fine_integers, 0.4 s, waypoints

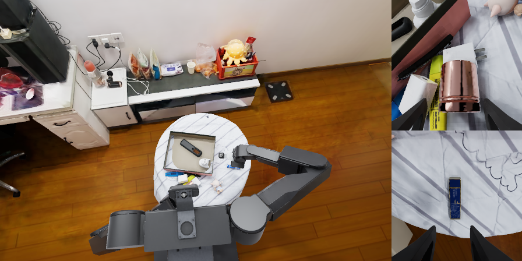R 308 -276 101, 0 1 -100, 97 -23 0, 37. L 200 16 37, 56 -57 -61, -82 -46 -32, 62. Camera -14 -35 1238, 43 -3 -90, -8 -100 -1
30798,-27590,10118,-24608,-19458,-96,3689,20049,1648,3728,21979,-15234,13016,6186

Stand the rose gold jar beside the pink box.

30771,-27584,10099,-24626,-19438,-76,3677,20696,372,2396,21946,-15070,12837,6344
